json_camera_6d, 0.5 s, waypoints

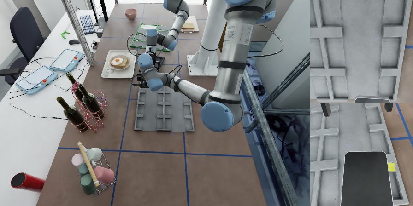R -34 -231 1277, -3 89 46, -99 -9 10, 76. L -42 -146 1147, 3 25 97, -100 -3 4, 88. Camera 995, -1 -58 -82
{"right": {"position": [-0.034, -0.231, 1.277], "rotation": [-0.125, 0.452, -0.883, -0.992, -0.088, 0.095], "gripper": 0.076}, "left": {"position": [-0.042, -0.146, 1.147], "rotation": [-0.043, 0.967, -0.252, -0.999, -0.034, 0.038], "gripper": 0.088}}

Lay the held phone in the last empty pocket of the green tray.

{"right": {"position": [-0.039, -0.379, 1.389], "rotation": [-0.438, 0.366, -0.821, -0.876, -0.380, 0.298], "gripper": 0.035}, "left": {"position": [-0.045, -0.094, 1.076], "rotation": [-0.043, 0.966, -0.254, -0.999, -0.035, 0.037], "gripper": 0.088}}
